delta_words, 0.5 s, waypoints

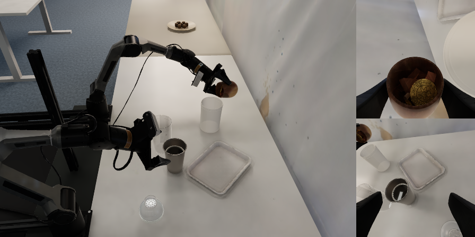R -48 605 602, 68 61 41, 29 30 -91, 100. L 205 652 1005, 72 35 -60, -27 94 22, 74. Camera 851, 0 63 77, 100 -1 0

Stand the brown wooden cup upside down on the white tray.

R right 39 up 15 away 55 tipaway 5 ccw 5 tipleft 8 L left 4 up 6 near 6 tipaway 8 cw 4 tipright 9 close 40
